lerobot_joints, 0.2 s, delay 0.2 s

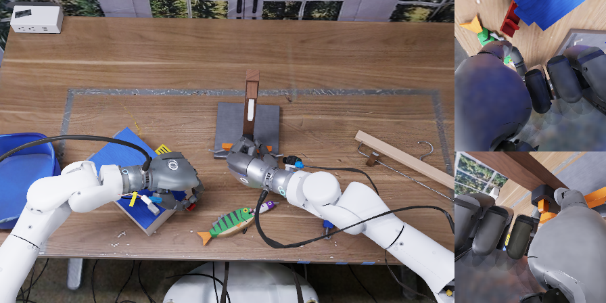R joints -31 -46 -48 -121 -135 34 -5, 550 -5 117, 97 -3 -26, -3 -100 0, 24, tips -70 -145 225, -70 -180 228, -35 -148 128, -15 -150 123, 1 -156 118. L joints 44 61 25 -103 27 -44 -27, 403 130 100, -12 -12 -98, 71 -70 0, 0, tips -49 166 213, -50 171 214, -27 155 120, -5 155 118, 13 161 109. Camera 53 51 1195, 40 -1 -92, -1 -100 0
{"right_j1.pos": -31.3, "right_j2.pos": -45.8, "right_j3.pos": -47.8, "right_j4.pos": -120.9, "right_j5.pos": -134.8, "right_j6.pos": 34.4, "right_j7.pos": -4.9, "right_grip.pos": 25, "right_thumb_x.pos": -70.3, "right_thumb_y.pos": -144.8, "right_thumb_z.pos": 225.5, "right_index_x.pos": -70.3, "right_index_y.pos": -179.7, "right_index_z.pos": 227.6, "right_middle_x.pos": -34.7, "right_middle_y.pos": -147.9, "right_middle_z.pos": 128.2, "right_ring_x.pos": -14.9, "right_ring_y.pos": -150.1, "right_ring_z.pos": 122.9, "right_little_x.pos": 1.1, "right_little_y.pos": -156.3, "right_little_z.pos": 117.6, "left_j1.pos": 43.9, "left_j2.pos": 61.0, "left_j3.pos": 24.6, "left_j4.pos": -103.3, "left_j5.pos": 27.0, "left_j6.pos": -44.1, "left_j7.pos": -26.8, "left_grip.pos": 0, "left_thumb_x.pos": -49.2, "left_thumb_y.pos": 166.0, "left_thumb_z.pos": 213.3, "left_index_x.pos": -50.2, "left_index_y.pos": 170.8, "left_index_z.pos": 214.2, "left_middle_x.pos": -27.1, "left_middle_y.pos": 154.9, "left_middle_z.pos": 119.8, "left_ring_x.pos": -5.2, "left_ring_y.pos": 155.1, "left_ring_z.pos": 117.9, "left_little_x.pos": 13.0, "left_little_y.pos": 161.3, "left_little_z.pos": 109.2}

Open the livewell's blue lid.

{"right_j1.pos": -31.3, "right_j2.pos": -45.8, "right_j3.pos": -47.8, "right_j4.pos": -120.9, "right_j5.pos": -134.8, "right_j6.pos": 34.4, "right_j7.pos": -4.9, "right_grip.pos": 0, "right_thumb_x.pos": -70.3, "right_thumb_y.pos": -144.8, "right_thumb_z.pos": 225.5, "right_index_x.pos": -70.3, "right_index_y.pos": -179.6, "right_index_z.pos": 227.6, "right_middle_x.pos": -34.7, "right_middle_y.pos": -147.9, "right_middle_z.pos": 128.2, "right_ring_x.pos": -14.9, "right_ring_y.pos": -150.1, "right_ring_z.pos": 122.9, "right_little_x.pos": 1.1, "right_little_y.pos": -156.3, "right_little_z.pos": 117.6, "left_j1.pos": 53.1, "left_j2.pos": 70.1, "left_j3.pos": 16.5, "left_j4.pos": -106.7, "left_j5.pos": 26.5, "left_j6.pos": -42.6, "left_j7.pos": -21.1, "left_grip.pos": 34, "left_thumb_x.pos": -55.7, "left_thumb_y.pos": 153.7, "left_thumb_z.pos": 219.2, "left_index_x.pos": -55.1, "left_index_y.pos": 184.0, "left_index_z.pos": 219.3, "left_middle_x.pos": -27.1, "left_middle_y.pos": 154.9, "left_middle_z.pos": 119.8, "left_ring_x.pos": -5.2, "left_ring_y.pos": 155.1, "left_ring_z.pos": 117.8, "left_little_x.pos": 13.0, "left_little_y.pos": 161.3, "left_little_z.pos": 109.2}
